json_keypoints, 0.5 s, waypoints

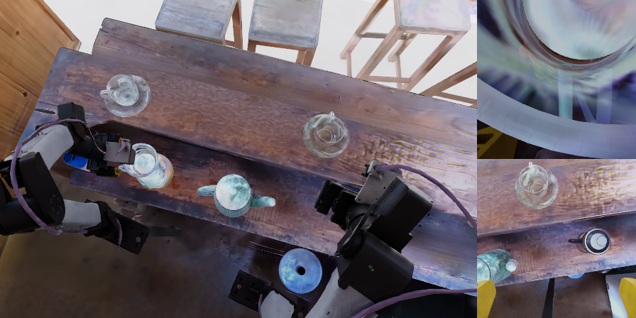R 273 -281 465, 49 -1 -87, 1 -100 2, 94. L 183 320 150, 12 -30 -94, -94 -34 -1, 66. Camera 117 -99 1121, 21 9 -97, 40 -91 0
{"right": {"points": [214.5, -280.2, 569.9, 272.7, -224.2, 464.3, 274.0, -338.6, 466.4]}, "left": {"points": [167.9, 355.9, 263.6, 142.6, 304.9, 149.6, 223.0, 334.3, 150.8]}}

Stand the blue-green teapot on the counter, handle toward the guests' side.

{"right": {"points": [222.6, -285.7, 528.1, 244.8, -209.3, 421.6, 301.3, -308.7, 423.5]}, "left": {"points": [160.3, 356.2, 297.1, 130.2, 299.7, 186.9, 210.7, 329.7, 183.1]}}
